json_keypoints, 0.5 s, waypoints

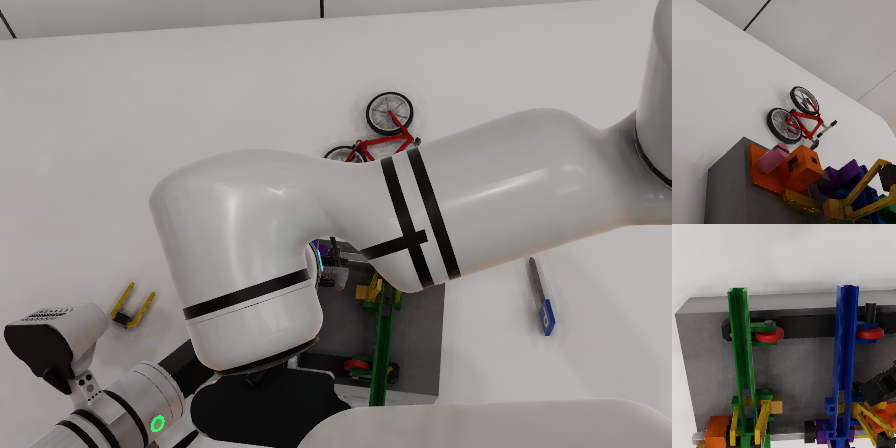R 332 45 153, 38 -5 -92, 21 98 3, 17. L 326 73 86, 64 -65 -42, -27 -69 67, 5. Camera 87 33 753, 42 -4 -91, -10 -100 0
{"right": {"points": [285.6, 51.7, 263.9, 327.9, 27.4, 152.7, 335.7, 63.3, 153.8]}, "left": {"points": [249.2, 150.9, 135.9, 322.3, 64.5, 94.2, 328.9, 81.7, 77.6]}}

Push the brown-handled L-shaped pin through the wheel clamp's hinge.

{"right": {"points": [285.3, 51.5, 263.8, 327.9, 27.5, 152.7, 335.5, 63.3, 154.0]}, "left": {"points": [257.5, 148.1, 138.5, 331.6, 64.1, 94.3, 336.7, 78.0, 80.9]}}
